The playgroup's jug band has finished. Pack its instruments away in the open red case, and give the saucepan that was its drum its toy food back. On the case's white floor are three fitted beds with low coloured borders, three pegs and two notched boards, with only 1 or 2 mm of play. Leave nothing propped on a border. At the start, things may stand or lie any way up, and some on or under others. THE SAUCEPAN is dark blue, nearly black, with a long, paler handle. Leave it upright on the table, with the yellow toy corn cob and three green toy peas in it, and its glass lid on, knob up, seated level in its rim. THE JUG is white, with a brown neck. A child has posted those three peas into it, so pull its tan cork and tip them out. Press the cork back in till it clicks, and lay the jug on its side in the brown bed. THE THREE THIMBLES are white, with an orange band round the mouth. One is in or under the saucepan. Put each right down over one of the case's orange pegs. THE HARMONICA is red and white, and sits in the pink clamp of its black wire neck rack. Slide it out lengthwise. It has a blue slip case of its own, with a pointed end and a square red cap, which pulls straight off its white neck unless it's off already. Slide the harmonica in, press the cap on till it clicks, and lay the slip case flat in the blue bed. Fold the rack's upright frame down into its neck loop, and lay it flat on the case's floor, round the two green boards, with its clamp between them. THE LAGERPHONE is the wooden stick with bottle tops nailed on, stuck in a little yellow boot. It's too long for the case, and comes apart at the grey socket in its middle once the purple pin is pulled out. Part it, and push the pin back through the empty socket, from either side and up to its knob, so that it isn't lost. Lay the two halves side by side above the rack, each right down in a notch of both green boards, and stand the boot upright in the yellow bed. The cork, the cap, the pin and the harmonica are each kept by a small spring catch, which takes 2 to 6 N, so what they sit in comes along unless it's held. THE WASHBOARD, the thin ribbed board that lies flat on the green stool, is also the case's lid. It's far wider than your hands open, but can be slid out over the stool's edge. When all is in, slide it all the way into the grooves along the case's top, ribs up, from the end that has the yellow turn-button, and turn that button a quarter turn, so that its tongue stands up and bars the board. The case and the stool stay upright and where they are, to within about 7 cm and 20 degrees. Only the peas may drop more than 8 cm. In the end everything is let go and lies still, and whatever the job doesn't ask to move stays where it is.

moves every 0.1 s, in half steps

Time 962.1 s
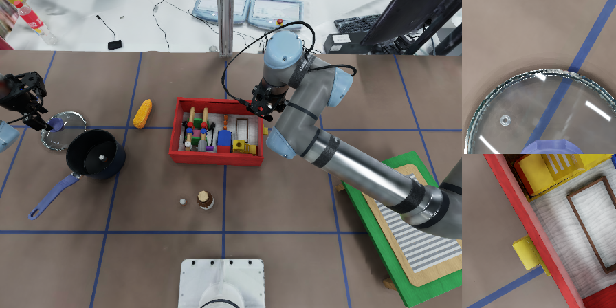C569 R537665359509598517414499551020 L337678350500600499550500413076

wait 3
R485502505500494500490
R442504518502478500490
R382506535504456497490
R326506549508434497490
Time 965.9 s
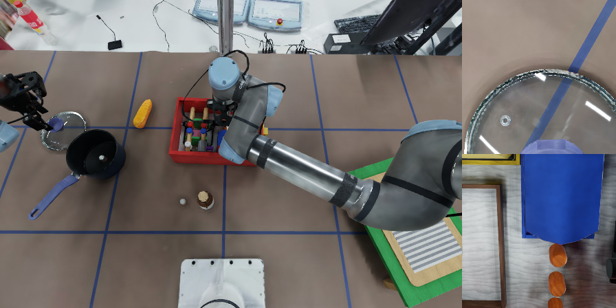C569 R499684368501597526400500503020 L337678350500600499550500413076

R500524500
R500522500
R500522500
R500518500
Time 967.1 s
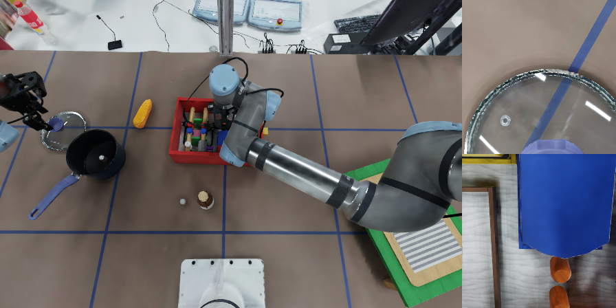C569 R499690368501597526400500503020 L337678350500600499550500413076

R500510500
R500510500
R500510500
R500510500
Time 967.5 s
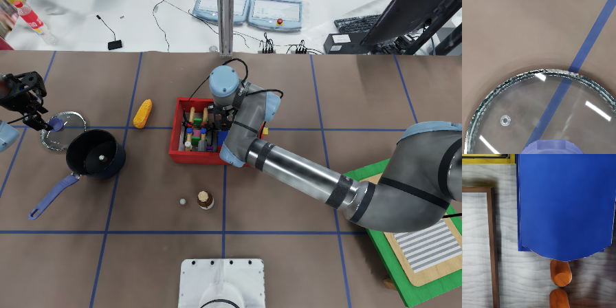C569 R499691368501597526400500503020 L337678350500600499550500413076

R500508500
R500508500
R500508500
R500508500
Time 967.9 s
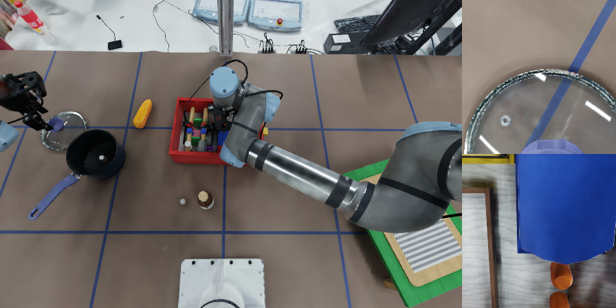C569 R499692368501597526400500503020 L337678350500600499550500413076

R500508500
R500506500
R500504500
hold
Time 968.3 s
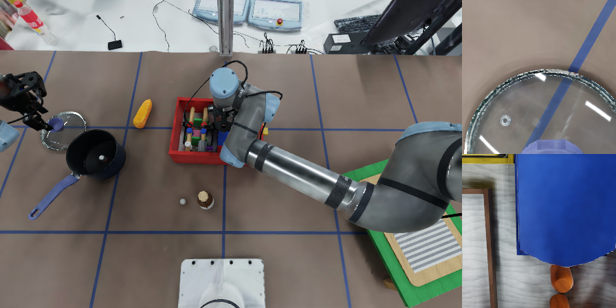C569 R499693368501597526400500503020 L337678350500600499550500413076

hold
hold
R500500500500502500514
R500500500500500500509
R500500500500500500509
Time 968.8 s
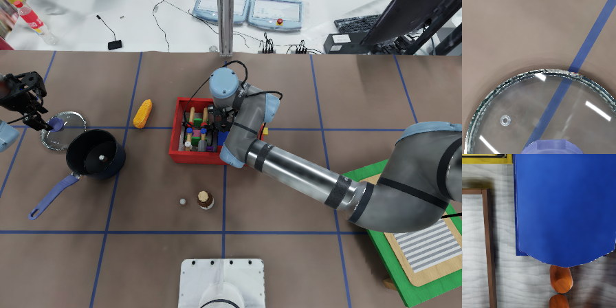C569 R499693368501597526400500504020 L337678350500600499550500413076

R500498500500500500509
R502486500500500500507
R502474500
R500464500
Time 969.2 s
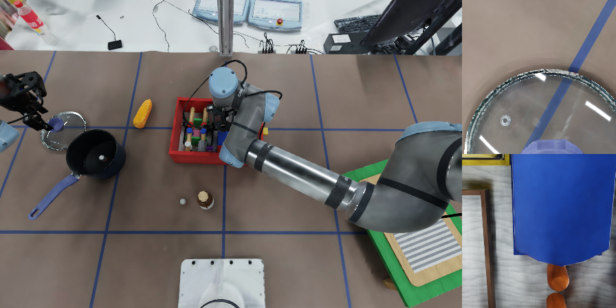C569 R498691368501597526400500503028 L337678350500600499550500413076

R504458501
R507456505
R507452505
R507452505
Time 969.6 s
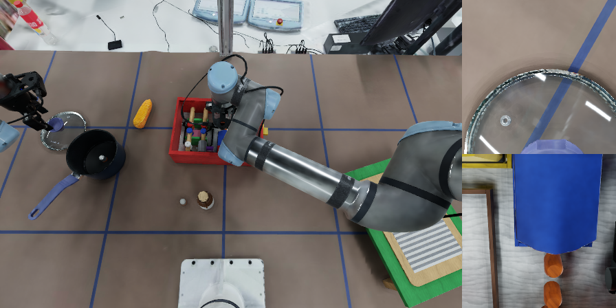C569 R498686368501597526400500503028 L337678350500600499550500413076

R509450505
R509450505
R509450503
R507462503
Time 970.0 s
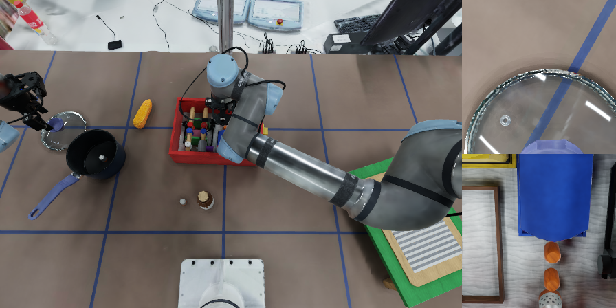C569 R498681368501597526400500503028 L337678350500600499550500413076

R507474503
R507484505
R507492505
R507496505
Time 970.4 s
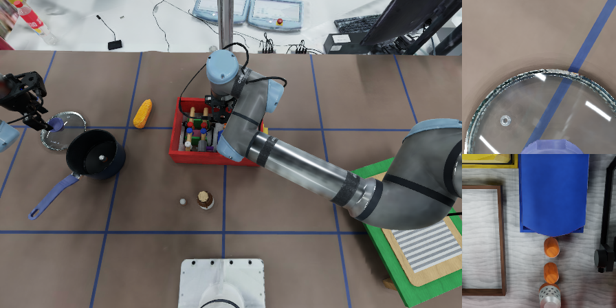C569 R498678368501597526400500503028 L337678350500600499550500413076

R507498503
R507500503
R504502501
hold
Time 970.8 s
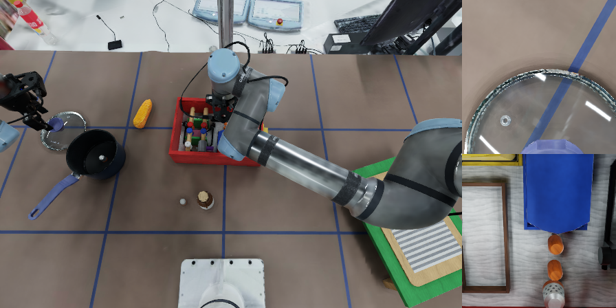C569 R499678368501597526400500504028 L337678350500600499550500413076

hold
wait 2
R482496477496504501500
R445484418491514504500
R403466343485528509500
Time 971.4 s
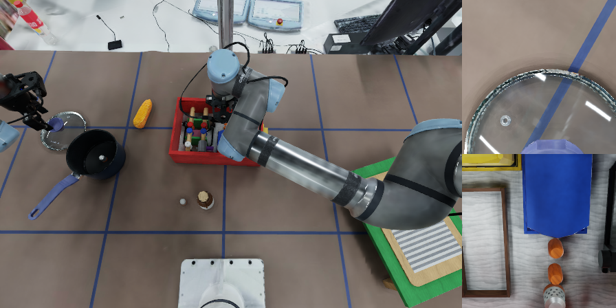C569 R498677366502597525400500506028 L337678350500600499550500413076

R366444272480538512500
R386448303483532509500
R394442291481534509500
R418448326485528507500
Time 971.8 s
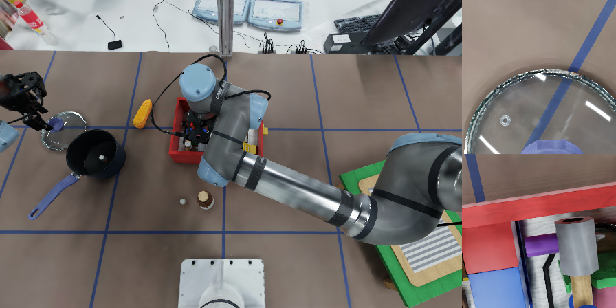C569 R486672345501598518402497519028 L337678350500600499550500413076

R443460372489520504500
R463472415492514503500
R477484451496508501500
R485490474
